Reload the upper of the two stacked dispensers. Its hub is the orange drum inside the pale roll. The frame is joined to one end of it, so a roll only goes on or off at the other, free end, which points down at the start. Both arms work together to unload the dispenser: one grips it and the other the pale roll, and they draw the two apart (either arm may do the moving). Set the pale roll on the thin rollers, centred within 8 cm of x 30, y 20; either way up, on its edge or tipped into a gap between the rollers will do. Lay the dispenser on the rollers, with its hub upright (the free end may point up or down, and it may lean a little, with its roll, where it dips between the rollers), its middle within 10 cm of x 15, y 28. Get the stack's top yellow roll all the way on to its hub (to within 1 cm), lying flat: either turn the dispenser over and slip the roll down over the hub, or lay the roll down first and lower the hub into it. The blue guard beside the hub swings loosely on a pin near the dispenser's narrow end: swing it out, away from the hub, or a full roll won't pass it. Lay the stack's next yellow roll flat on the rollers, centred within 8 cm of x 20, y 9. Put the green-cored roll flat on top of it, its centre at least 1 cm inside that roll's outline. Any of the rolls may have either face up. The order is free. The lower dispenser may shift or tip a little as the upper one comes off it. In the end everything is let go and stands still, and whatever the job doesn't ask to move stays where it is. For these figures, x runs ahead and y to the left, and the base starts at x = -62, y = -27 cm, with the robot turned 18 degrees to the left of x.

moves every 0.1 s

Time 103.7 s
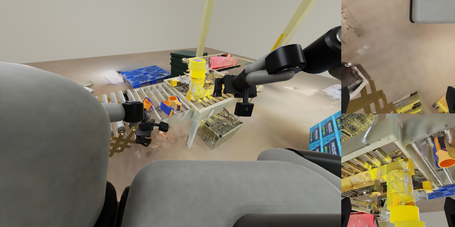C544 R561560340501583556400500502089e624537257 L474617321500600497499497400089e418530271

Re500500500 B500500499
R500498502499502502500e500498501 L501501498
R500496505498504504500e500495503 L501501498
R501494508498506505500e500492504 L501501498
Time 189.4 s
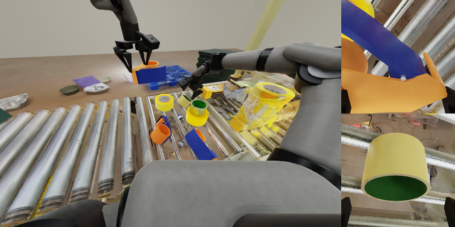C544 R535584386477597511446478581090e589518303 L470539359501600499444499417081e441490273

R526468499 L518517507
R516480499 L515505506
R517482497 L512509504
R522479494 L514516505500499499490
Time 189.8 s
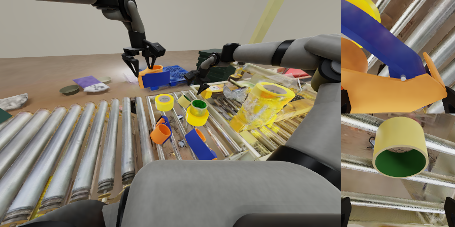C544 R541575385476596511446477581090e594515299 L476544361502600500444501417081e444490275

R528472495 L517521505
R525470494498505503500 L520526506e513499511
R521473490494510504500 L521529507e515500513
R513484492494508504500 L515516506
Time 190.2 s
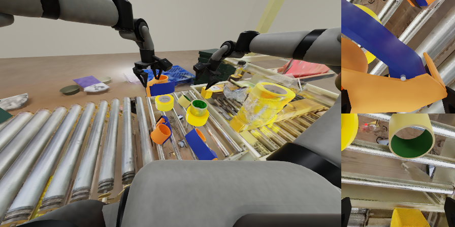C544 R550565382474596509453480586090e599512295 L483556362501600498443499418081e447491280

R510484490493509504500 L512513507501499499490
R512481486490513505500 L509522506
R510483491494509503500 L508519504
R508484491495508503500 L504516502
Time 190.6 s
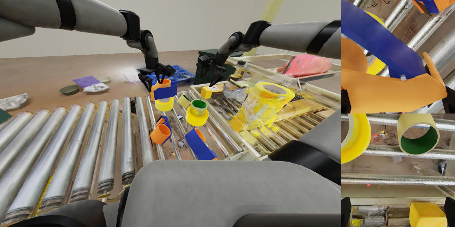C544 R554559378471596503465487593090e601510292 L485562364503600498445499417081e448493283

R508486488493510504500 L503513503
R509485489494509504500 L505514502
R506489494497505503500 L504510501
R505492494496504502500e500490495 L503508501
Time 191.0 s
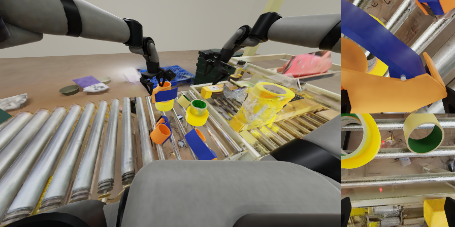C544 R556555375467595499475493597090e603508289 L486567364503600498445500417081e448494284

R505493493495505502500e499488495 L502507502
R504490494497505502500 L502507501
R501490495498504502500 L502507501
R503494496498504502500 L502505501
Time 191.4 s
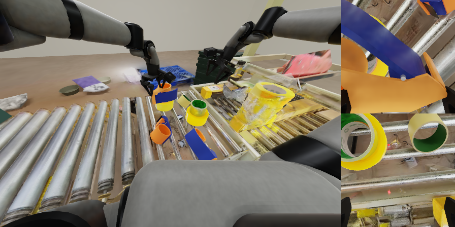C544 R557552373466594497481496598090e603505288 L486569364503600498445500417081e448495285

R503495496498503502500 L502504501
R503495496497502502500 L501504501
R503495496498503502500e498490496 L501504501
R503495497498503502500e498489495 L501504501
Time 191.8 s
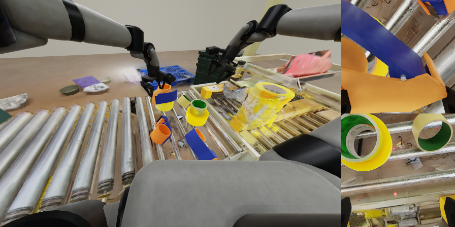C544 R559552371464593494485500599090e603504287 L486570364503600498445500417081e448495285

R501494499 L502503502
R499495500 L502502501
R499498500 L502500501
R499498500 L501499502
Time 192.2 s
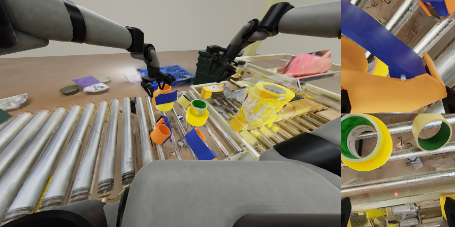C544 R559551371464593495486500599090e603503286 L486571364503600498445500417081e448496285

R499498500 L501500502
R499498500 L502499502
L502499501
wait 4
L499502500
